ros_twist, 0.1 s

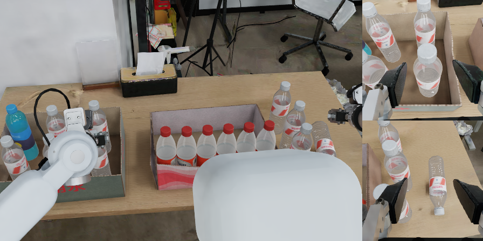R 558 -421 280, 75 -16 -64, -21 -98 0, 53. L 578 281 254, 79 3 -61, 4 -100 0, 54. Camera -178 116 986, 73 -8 -67, -11 -99 0

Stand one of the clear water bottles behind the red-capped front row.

right_twist: {linear: {x: -0.018, y: -0.009, z: -0.093}, angular: {x: 0.08, y: 0.05, z: 0.01}}
right_gripper: {position: 0.053}
left_twist: {linear: {x: 0.058, y: 0.002, z: -0.038}, angular: {x: 0.00, y: 0.00, z: 0.00}}
left_gripper: {position: 0.052}
